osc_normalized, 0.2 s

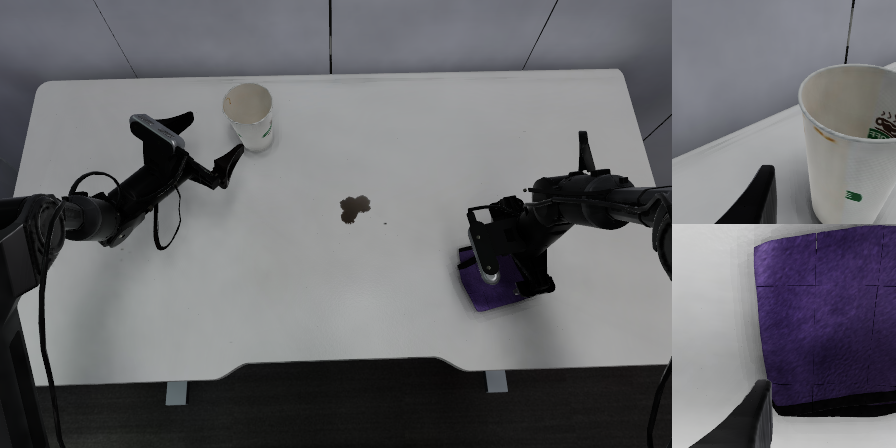R 328 -267 77, -2 0 -100, 98 17 -2, 100. L 537 207 130, 77 -58 -25, -60 -80 2, 99. Camera 88 17 858, 36 -1 -93, -3 -100 0

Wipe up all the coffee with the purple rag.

[-0.002, -0.002, -0.106, 0.000, 0.000, 0.000, -1.00, 0.000, 0.000, 0.000, 0.000, 0.000, 0.000, -1.00]
